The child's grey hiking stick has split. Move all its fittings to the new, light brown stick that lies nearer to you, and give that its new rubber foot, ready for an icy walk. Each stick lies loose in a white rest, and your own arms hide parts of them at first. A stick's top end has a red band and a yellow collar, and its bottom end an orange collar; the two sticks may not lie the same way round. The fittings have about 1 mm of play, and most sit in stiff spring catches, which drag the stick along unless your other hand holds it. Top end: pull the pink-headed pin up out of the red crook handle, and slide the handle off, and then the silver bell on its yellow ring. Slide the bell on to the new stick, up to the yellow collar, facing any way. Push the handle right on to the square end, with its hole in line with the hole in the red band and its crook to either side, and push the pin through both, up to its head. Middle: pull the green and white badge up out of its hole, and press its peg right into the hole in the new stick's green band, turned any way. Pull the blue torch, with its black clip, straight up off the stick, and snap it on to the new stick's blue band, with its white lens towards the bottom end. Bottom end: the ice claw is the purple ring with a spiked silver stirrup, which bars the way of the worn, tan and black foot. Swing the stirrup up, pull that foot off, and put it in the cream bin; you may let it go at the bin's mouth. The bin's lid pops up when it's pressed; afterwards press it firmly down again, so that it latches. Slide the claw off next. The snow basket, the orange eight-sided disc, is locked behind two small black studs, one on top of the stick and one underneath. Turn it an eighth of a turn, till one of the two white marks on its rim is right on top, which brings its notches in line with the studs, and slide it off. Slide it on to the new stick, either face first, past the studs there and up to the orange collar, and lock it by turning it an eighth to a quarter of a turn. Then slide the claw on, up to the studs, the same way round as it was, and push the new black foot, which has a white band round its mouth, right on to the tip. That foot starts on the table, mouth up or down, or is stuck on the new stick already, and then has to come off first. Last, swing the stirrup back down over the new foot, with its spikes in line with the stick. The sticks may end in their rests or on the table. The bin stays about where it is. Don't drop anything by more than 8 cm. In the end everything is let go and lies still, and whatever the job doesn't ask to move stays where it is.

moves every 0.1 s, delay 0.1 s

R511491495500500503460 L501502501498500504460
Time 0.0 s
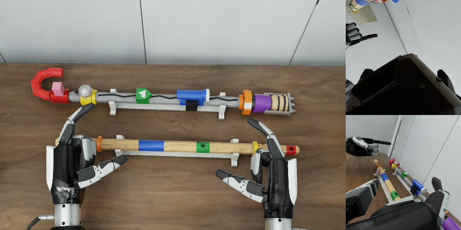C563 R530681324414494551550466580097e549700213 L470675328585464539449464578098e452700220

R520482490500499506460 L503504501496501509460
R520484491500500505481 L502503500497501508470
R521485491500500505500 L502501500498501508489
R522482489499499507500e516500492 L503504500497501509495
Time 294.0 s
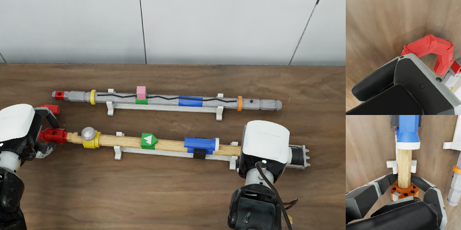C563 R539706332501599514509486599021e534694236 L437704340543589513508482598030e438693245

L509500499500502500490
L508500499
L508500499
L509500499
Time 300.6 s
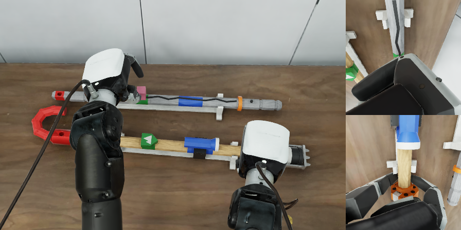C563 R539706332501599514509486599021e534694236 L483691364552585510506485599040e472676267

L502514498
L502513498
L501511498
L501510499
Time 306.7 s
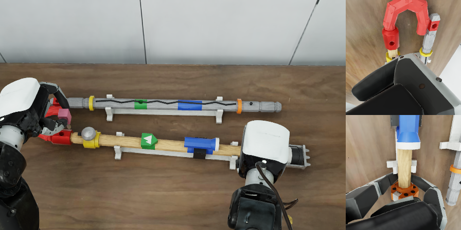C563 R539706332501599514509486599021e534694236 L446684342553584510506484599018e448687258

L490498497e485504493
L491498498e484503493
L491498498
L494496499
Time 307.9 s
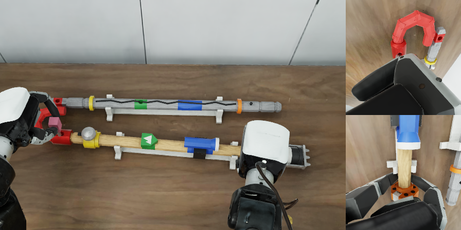C563 R539706332501599514509486599021e534694236 L441687340552585511506484599018e442689254

L500494503
L501494503
L501494503
L501494503
L501493503
L501493503
L501495502
L501495502
L501495502
L501495502
L501495502
L501495502
L500496502
L500497501
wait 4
L500499501501501500490
L500499501501503500490
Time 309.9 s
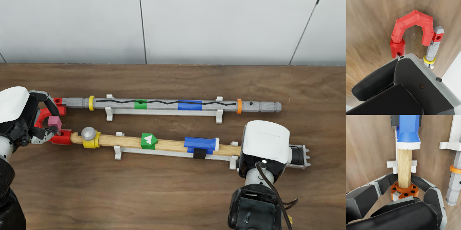C563 R539706332501599514509486599021e534694236 L441687340553584511506483598018e442689254

L499502501500504500490
L498504501500504501490
L498506501500503501490e486501495
L498508500e486502493
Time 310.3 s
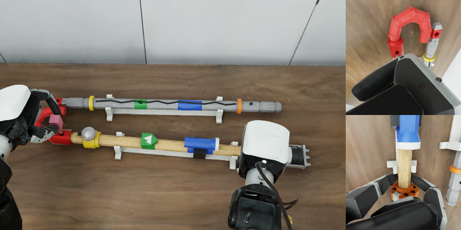C563 R539706332501599514509486599021e534694236 L442686341554584510512480597018e439689254

L498509498
L499511498
L500510499
L500509499
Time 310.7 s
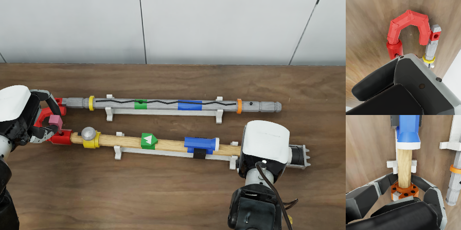C563 R539706332501599514509486599021e534694236 L441688341553584510512481597018e437689252

L500510498
L500513498e494502493
L499514498e494502493
L499515497
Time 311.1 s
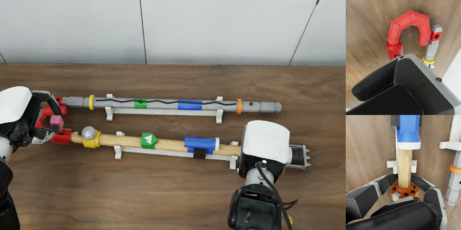C563 R539706332501599514510486599021e534694236 L442690341553584510512480597018e436690251

L499512498
L499510498
L499511498
L499511498
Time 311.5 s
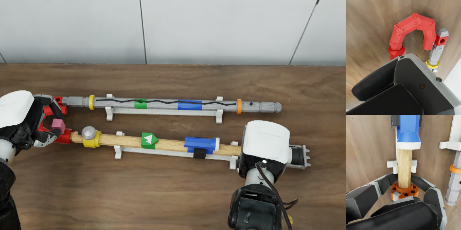C563 R539706332501599514509486599021e534694236 L442693341554584510512481597018e435690250

L499511498
L499509498
L499508499
L499505499
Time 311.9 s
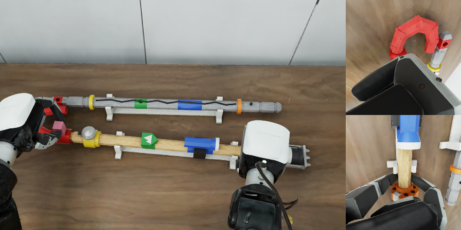C563 R539706332501599514509486599021e534694236 L442695341554584510512481597018e436691249

L498503499
L499502499
L499502499
L499502499
L499502499
L499502499
L499502500
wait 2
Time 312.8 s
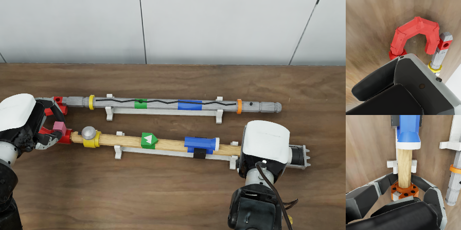C563 R539706332501599514509486599021e534694236 L442695341553584510512481597018e436691249

R500499500500500499527 L499502500
R500500500500500500527 L500503500
R500500500500500500518 L500503499500500500528
R500499500500500500506 L500503499500500500528
R500491500 L499502499500500500519
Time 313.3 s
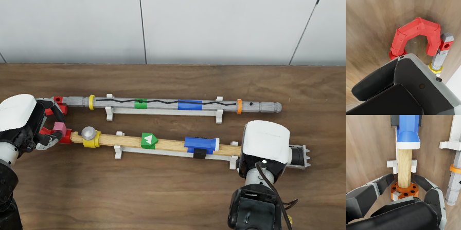C563 R539706332502599514509486599037e534694237 L441696341553584510512481598033e436691248

R500483499 L500501500500500500506
R502470499 L499494500
R502461500502499501500 L498487499
R511460497505498504500 L496475498
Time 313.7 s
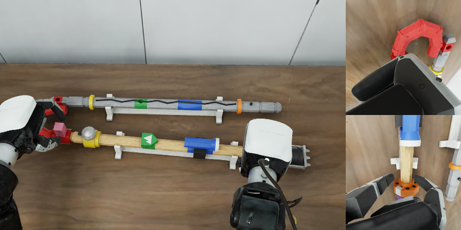C563 R539698330501599512509488599037e536693239 L441696340553585508513483598035e435691249

R520463494508497506500 L493465498
R533473490509497508500 L491464493506499498500
R539481488509497509500 L490469487509499497500e486501491
R538490488507499507500 L491479486507499497500e487503487
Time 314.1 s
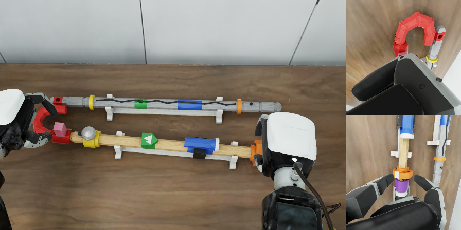C563 R546686327486596523503477597037e543694240 L439683337555583513512476596035e432690249

R539491487507499507500 L486488477507498496500
R537490487508496508500e545507482 L486488470510498494500
R537492488507498506500e542505483 L485492471510497495500
R540493487506499506500 L485495470510497495500
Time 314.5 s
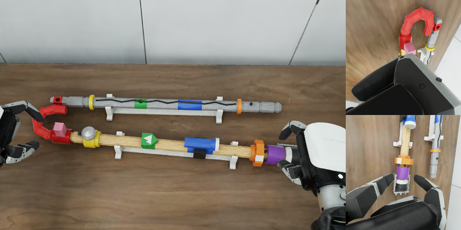C563 R558682323475591532501467595037e557697234 L434678328560577524508465593035e430693240

R538491486507497509500 L487494467511497494500
R538492488507498508500 L486495469510497495500
R537495489505500506500 L490498477506498496500e499506470
R529497490504499506500e530497479 L494499485503498498500e497503480
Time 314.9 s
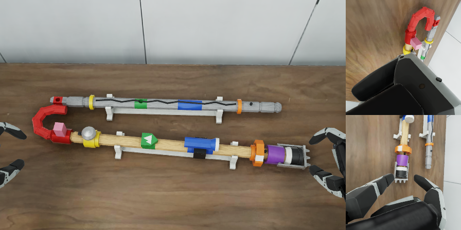C563 R569678318461584539500458591037e570697227 L431676319565568534503453588035e430697228

R524497492504499505500e527497482 L496499490502499499500
R522500493502499503500 L497498492502500498500
R517501494501499503500 L497498494502500498500
R512500496 L497499496
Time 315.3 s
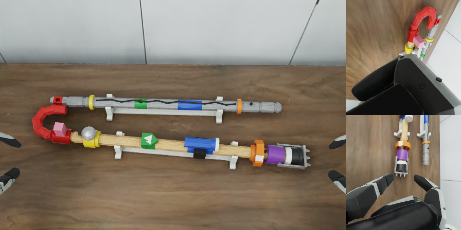C563 R575676315455579542500453588037e577696222 L429676316566566536501451587035e430697224

R509499497501500501500 L499499498
R508498498502499502500
R509498498502499502500 L500498500
R510499497502500502500
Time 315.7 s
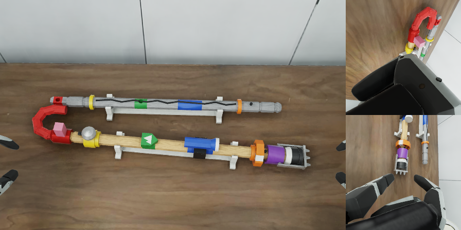C563 R578675315452577543500451587037e580696220 L429676315566566537501451587035e430697223

R509499497 L500498499
R507500498501500501500
R504500499
R502500499
